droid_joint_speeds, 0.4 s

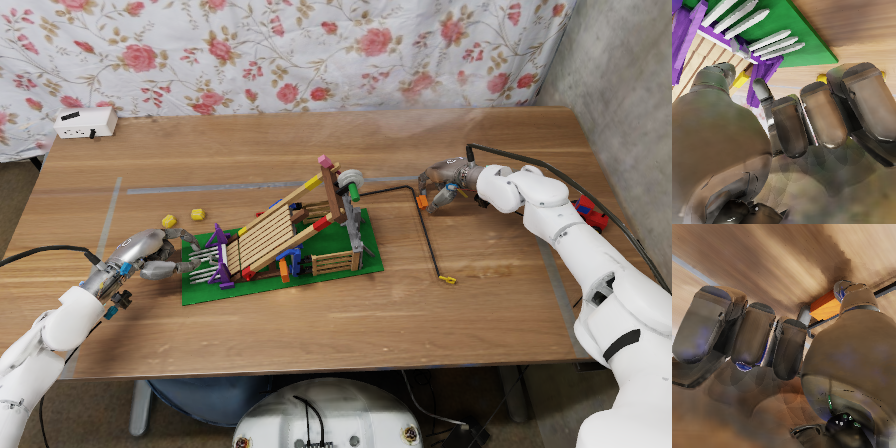R joints -10 -43 -56 -52 -31 19 16, 688 -272 11, 0 11 -99, -100 -4 0, 30, tips -45 -146 239, -44 -186 241, -19 -148 138, 2 -149 134, 22 -157 126. L joints 59 45 8 -75 17 -32 -9, 539 262 60, 13 -66 -74, 98 18 1, 22, tips -70 153 225, -69 182 225, -35 155 127, -17 158 124, 2 165 116. Camera 33 -8 896, 56 -3 -83, -6 -100 0

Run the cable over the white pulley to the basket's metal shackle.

[-0.05, -0.25, 0.14, -0.54, 0.14, -0.20, 0.30, 1.00, 0.000, 0.000, 0.000, 0.000, 0.000, 0.000, 0.000, 0.000, 0.000, 0.000, 0.000, 0.000, 0.000, 0.000, 0.000, 0.46, -0.18, -0.24, -0.57, -0.27, 0.69, 0.11, 0.75, 0.000, 0.000, 0.000, 0.000, 0.000, 0.000, 0.000, 0.000, 0.000, 0.000, 0.000, 0.000, 0.000, 0.000, 0.000]
